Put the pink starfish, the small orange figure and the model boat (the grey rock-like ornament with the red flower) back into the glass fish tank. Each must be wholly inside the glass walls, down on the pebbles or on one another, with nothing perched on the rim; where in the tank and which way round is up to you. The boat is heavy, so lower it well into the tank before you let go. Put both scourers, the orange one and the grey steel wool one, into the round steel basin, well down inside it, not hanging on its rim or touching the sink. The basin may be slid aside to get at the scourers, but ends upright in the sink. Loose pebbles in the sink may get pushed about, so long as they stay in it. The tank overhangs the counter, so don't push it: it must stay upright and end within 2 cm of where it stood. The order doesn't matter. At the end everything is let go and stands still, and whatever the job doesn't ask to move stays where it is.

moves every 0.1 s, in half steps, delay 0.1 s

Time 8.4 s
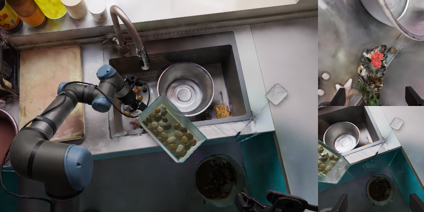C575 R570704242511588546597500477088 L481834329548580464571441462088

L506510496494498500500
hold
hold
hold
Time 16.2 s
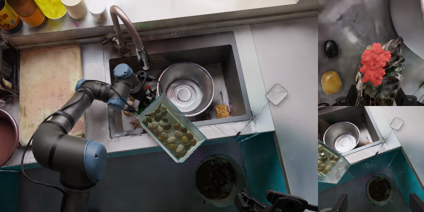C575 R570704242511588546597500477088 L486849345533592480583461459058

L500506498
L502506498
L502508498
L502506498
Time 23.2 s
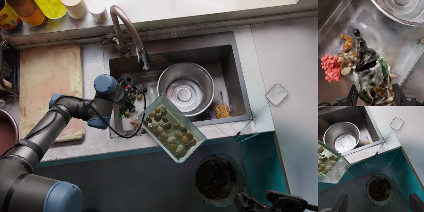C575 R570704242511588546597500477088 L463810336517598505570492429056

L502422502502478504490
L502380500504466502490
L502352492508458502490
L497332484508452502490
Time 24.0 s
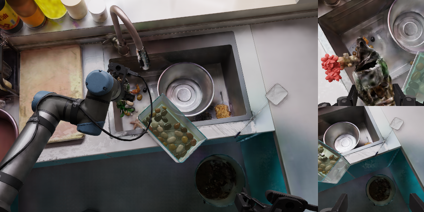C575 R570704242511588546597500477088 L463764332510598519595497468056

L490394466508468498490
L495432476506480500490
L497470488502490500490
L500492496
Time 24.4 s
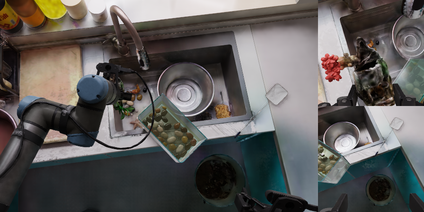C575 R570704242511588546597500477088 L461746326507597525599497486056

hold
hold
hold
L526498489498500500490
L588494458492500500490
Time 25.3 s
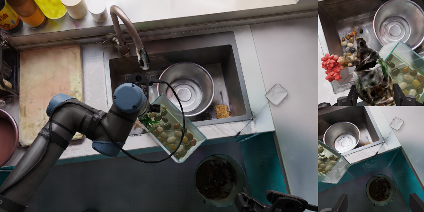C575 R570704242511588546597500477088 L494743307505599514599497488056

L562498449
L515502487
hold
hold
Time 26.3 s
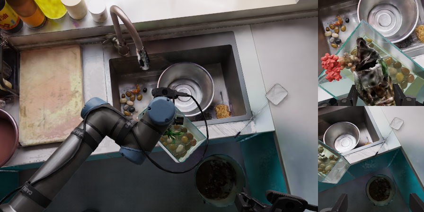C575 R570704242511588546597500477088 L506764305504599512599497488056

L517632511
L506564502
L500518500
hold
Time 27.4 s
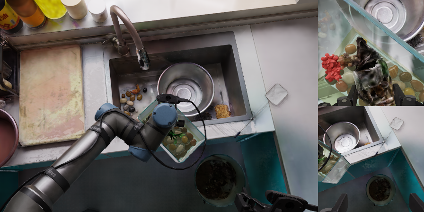C575 R570704242511588546597500477088 L508783307505599512599496487056

L500516500
L500514500
L500514500
L500512500
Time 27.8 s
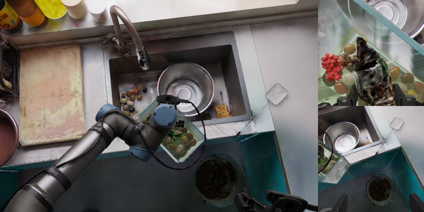C575 R570704242511588546597500477088 L508785307505599512599496487056

L500512500
L500510500
L500510500
L500508500
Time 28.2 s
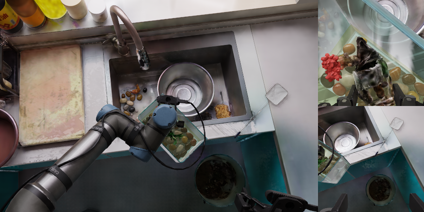C575 R570704242511588546597500477088 L508787307505599512599496487056

L500508500
L500506498
L500506498
L500506500
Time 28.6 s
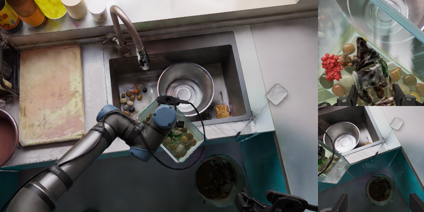C575 R570704242511588546597500477088 L508788307505599512599496487056

L500508500
L500508500
L500508500
L500506500
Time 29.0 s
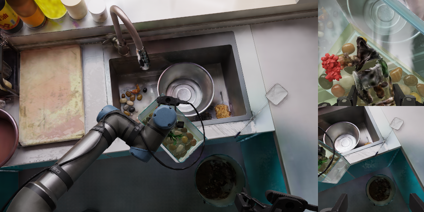C575 R570704242511588546597500477088 L508789307505599512599496487056

L500506500
L500506498
L500506500
L500504500
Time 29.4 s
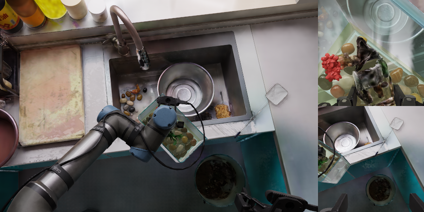C575 R570704242511588546597500477088 L508790307505599512599496487056

hold
hold
hold
L500502500500500500518
L500502498500500500518
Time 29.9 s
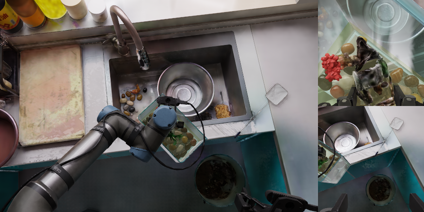C575 R570704242511588546597500477088 L508790307505599512599496487056

L500502498500500500518
L500500498500500500515
hold
hold
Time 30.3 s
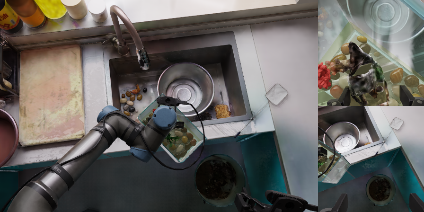C575 R570704242511588546597500477088 L508790307505599512599496487074

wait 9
L500478502
L496420502
L490350500
L482304491
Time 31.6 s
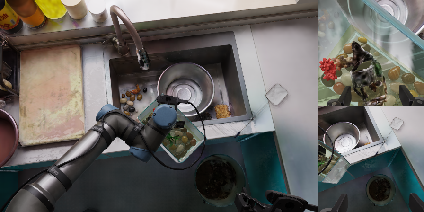C575 R570704242511588546597500477088 L507778306505599512599496487074

L475308483
L477362483
L488432493
L496484498
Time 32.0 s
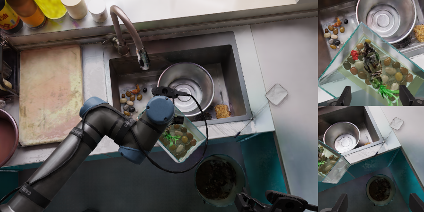C575 R570704242511588546597500477088 L504752304505599512599496487074

hold
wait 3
L480504507494492500500
L431512517480468499500
L371520526462438500500
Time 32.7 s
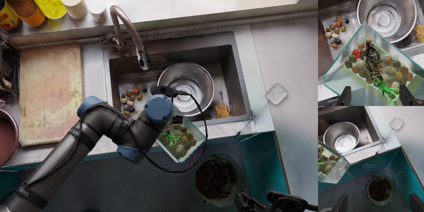C575 R570704242511588546597500477088 L500752305505600508600496493074

L329518524448414500500
L324510512444408501500
L348500503450416500500
L398494499466442500500
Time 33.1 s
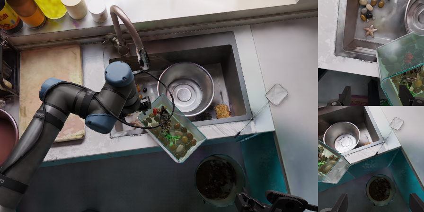C575 R570704242511588546597500477088 L470755307508597478589503546074

L454494498484474501500
L488496499496494500500
hold
hold
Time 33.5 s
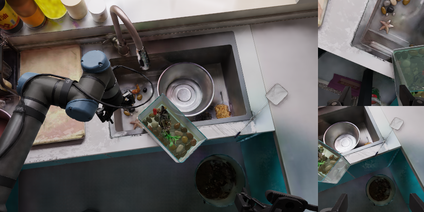C575 R570704242511588546597500477088 L464754307511596473583506556074

hold
L502514506
L507554524502506500500
L516610545504512500500
L523668557504518500500
L527710557504522500500
L526740549504524500500
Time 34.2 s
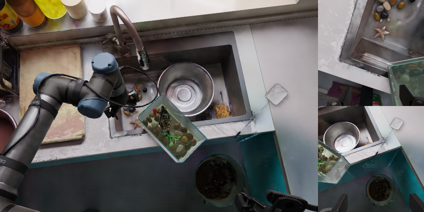C575 R570704242511588546597500477088 L467775315509596474587505550074

L524754535506526500500
L517752515506524500500
L512734497506524500500
L507702486504522502500
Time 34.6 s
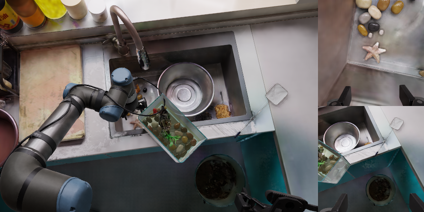C575 R570704242511588546597500477088 L471824321506597477594503534074

L503658480502518502500
L501602482500510502500
L500548490
L500514496
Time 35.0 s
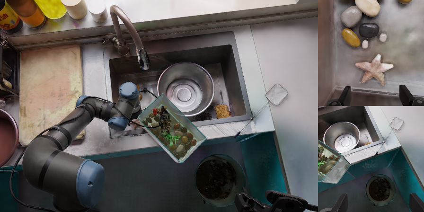C575 R570704242511588546597500477088 L471845318503597478596503527074

hold
hold
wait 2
L500510500504502500485
L500516500506502498485
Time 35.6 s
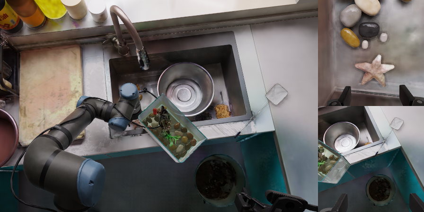C575 R570704242511588546597500477088 L471846318503598478596503527074

L500520498508504498485
L500518498506502500500
L500518498506502500500
L502516498
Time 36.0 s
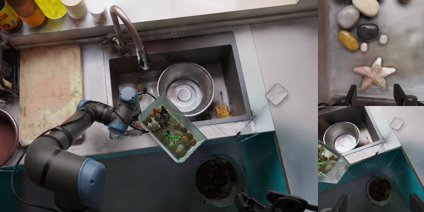C575 R570704242511588546597500477088 L471849318504598482597501525058

L502514498504502500500
L502512498
L500512498504502500500
L500512498
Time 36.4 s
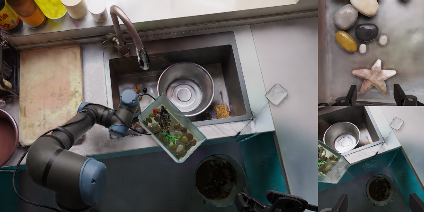C575 R570704242511588546597500477088 L471851318503599485597500525058

L500510498504502500500
L500508500
L500508500
L500508500502502500500
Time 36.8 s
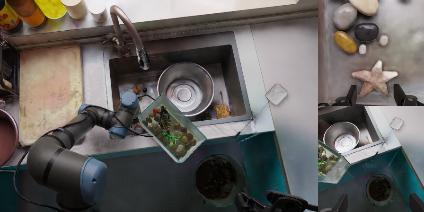C575 R570704242511588546597500477088 L471853318503599486597500524058

L502506500
L500506500
L502506498502500500500
L500506500
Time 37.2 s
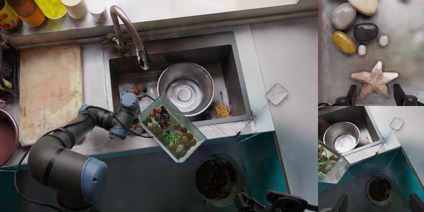C575 R570704242511588546597500477088 L471854318503599488597500523058

L500506500
L500506500502500500500
L500506500
L500506500504502498500
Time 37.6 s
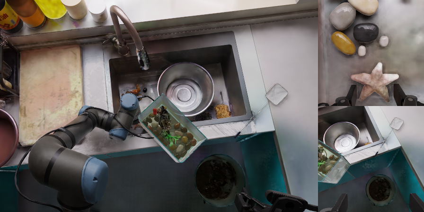C575 R570704242511588546597500477088 L471855318504599489597499523058

L502506500
L502506498
hold
hold
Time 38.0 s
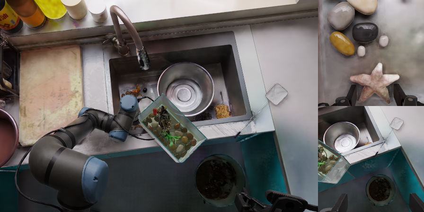C575 R570704242511588546597500477088 L471856318504599490598498522058

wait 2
L500500500
L500498500
L500498500500500500460
L500498500500500500460
L500498500500500500460
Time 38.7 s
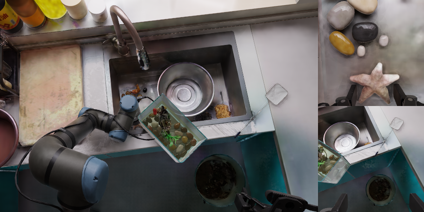C575 R570704242511588546597500477088 L471856318504599490597498522044

L500498500500500500460
L500498500500500500460
L500498500500500500460
hold
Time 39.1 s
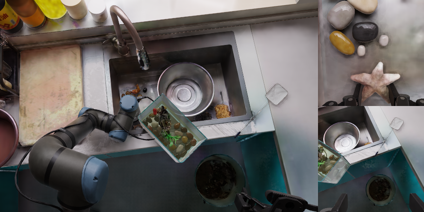C575 R570704242511588546597500477088 L471856318504599490597498522043

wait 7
L500500500500500500514
L500500500500500500511
L500500500500500500511
L500500500500500500508
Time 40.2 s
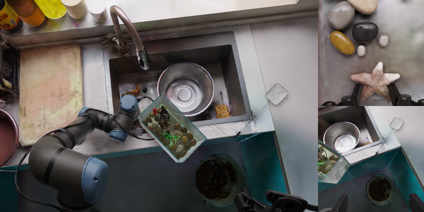C575 R570704242511588546597500477088 L471856318504599490597498522055

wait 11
L500502500
L500504502
L500504502500500500460
L500504502500500500460
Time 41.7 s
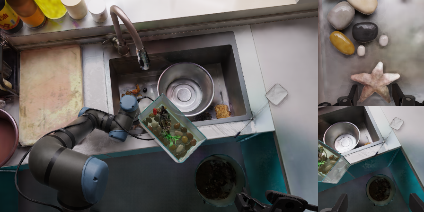C575 R570704242511588546597500477088 L471856318504599490597498522054

L498504500500500500460
L498504500500500500460
L498502498500500502460
L498502498500500502460
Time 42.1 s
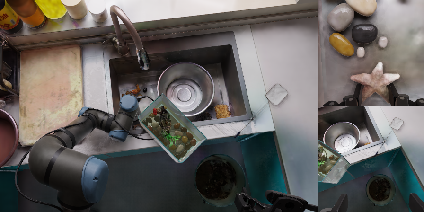C575 R570704242511588546597500477088 L471856318504599491597498522042

L498502498
L498504498
L498502498
L500502498
L500502498
L500502498
L498504498
L498504498
L500502498
L500502498
L500502498
L500502498
L500502498
L498504498
L500502498
L500502498
L500502498
L500502498498500500514
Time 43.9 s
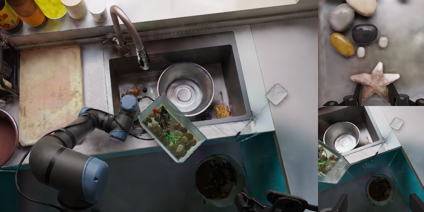C575 R570704242511588546597500477088 L471856318504600491597498522042

L498502498498500500509
L500504498498500500509
L500502498500500500505
hold
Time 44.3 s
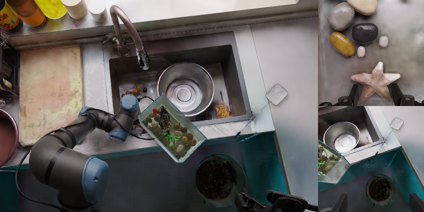C575 R570704242511588546597500477088 L471856318504599490598499522052

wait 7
L498500506
L496500510504500500500
L497500514
L494502510504500502500
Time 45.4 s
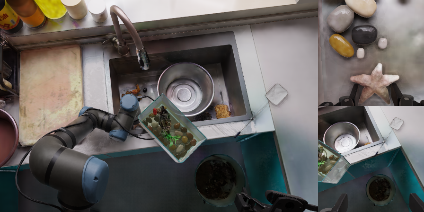C575 R570704242511588546597500477088 L471856319504600492597498522051

L494502510
L494504508502500502500
L496504508
L496504508502500502500
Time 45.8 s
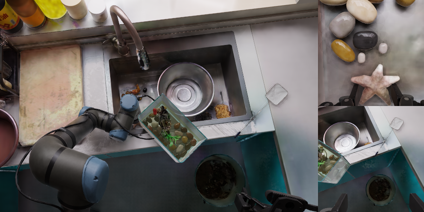C575 R570704242511588546597500477088 L470855321503600493598499522051

L496504506
L496504506502500502500
L498504504
L496504506
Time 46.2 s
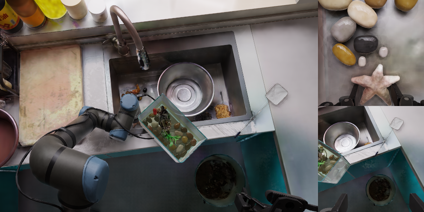C575 R570704242511588546597500477088 L470855322502600495598499522051

L498504504502500502500
L496504506
L496504504
L496504502500500502500
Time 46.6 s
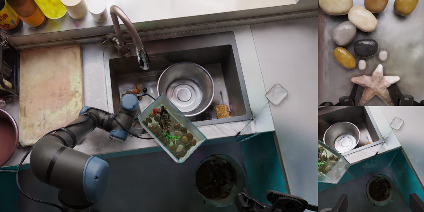C575 R570704242511588546597500477088 L470856323501600496598500522051

L496504504
L496504506502500502500
L498504504
L498504504
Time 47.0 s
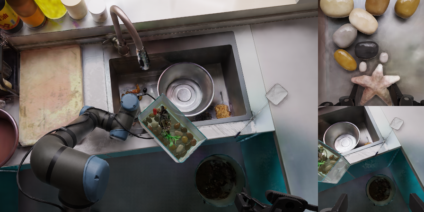C575 R570704242511588546597500477088 L469856324501600497598500522051

L498504500
L498504500
L498504500
L498504500
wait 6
L500500500502500500460
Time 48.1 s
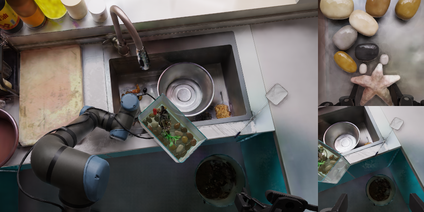C575 R570704242511588546597500477088 L469856324501600497598500522051

L500500500502500500460
L500500498500500500460
L502500498500500500460
L502500498500500500460
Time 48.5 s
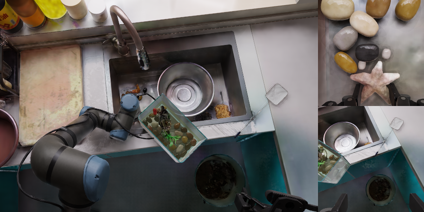C575 R570704242511588546597500477088 L469856324500600497598500522045

L502500500500500500460
hold
hold
hold
